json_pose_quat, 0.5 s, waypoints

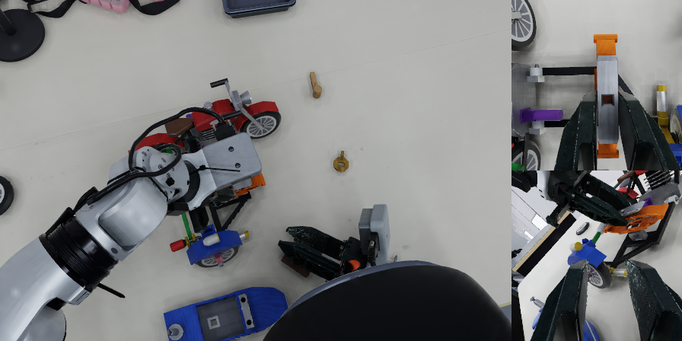R 191 -25 73, 68 73 -3, 55 -54 -63, 28. L 281 32 62, 8 -50 -86, -100 -5 -6, 14. Camera 76 54 684, 33 -10 -94, -28 -96 0
{"right": {"position": [0.191, -0.025, 0.073], "rotation": [0.478, -0.716, -0.049, -0.507], "gripper": 0.028}, "left": {"position": [0.281, 0.032, 0.062], "rotation": [0.158, 0.694, -0.671, 0.207], "gripper": 0.014}}

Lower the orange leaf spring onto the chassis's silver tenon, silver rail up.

{"right": {"position": [0.191, -0.025, 0.074], "rotation": [0.478, -0.715, -0.049, -0.507]}, "left": {"position": [0.277, 0.033, 0.054], "rotation": [0.161, 0.695, -0.671, 0.200], "gripper": 0.000}}
